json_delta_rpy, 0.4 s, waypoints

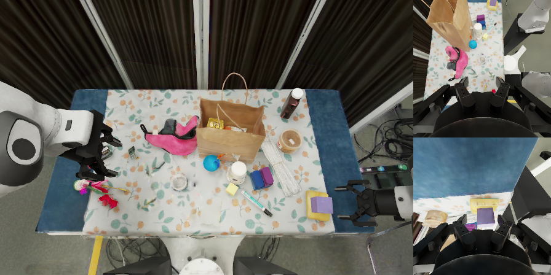R 285 -463 77, 8 71 -70, -99 11 -1, 78. L 366 210 310, 0 -35 -94, -100 -1 0, 70. Camera 181 -35 883, 39 1 -92, 0 -100 -1

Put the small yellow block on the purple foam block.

{"right": {"position": {"x": 8.8, "y": 71.8, "z": 69.5}, "rotation": {"roll": -10.4, "pitch": 1.6, "yaw": 11.6}, "grip": 0.89}, "left": {"position": {"x": -0.1, "y": -0.1, "z": -0.1}, "rotation": {"roll": 0.0, "pitch": 0.0, "yaw": 0.1}}}
